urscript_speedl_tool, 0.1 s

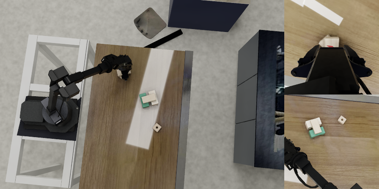R -77 1316 319, 1 100 0, 26 0 -97, 52. Camera 1347, 0 99 16, 100 0 0

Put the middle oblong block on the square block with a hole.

speedl(in_tool([-0.001, -0.005, 0.002, -0.08, 0.00, 0.01]), a=5)
rq_move(202)
